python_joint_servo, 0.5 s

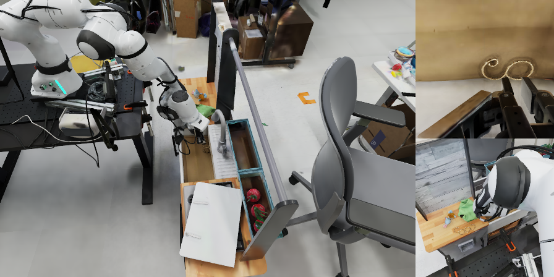R joints -25 77 8 -89 -1 180 -27, 629 -191 120, 28 1 -96, -5 100 0, 18. Camera 585 -971 1160, 5 61 -79, 100 -8 0
arm.servo_j([-0.442, 1.337, 0.131, -1.548, -0.009, 3.144, -0.465])
arm.gripper.move(0.018)

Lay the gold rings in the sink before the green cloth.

arm.servo_j([-0.430, 1.349, 0.124, -1.532, -0.007, 3.134, -0.476])
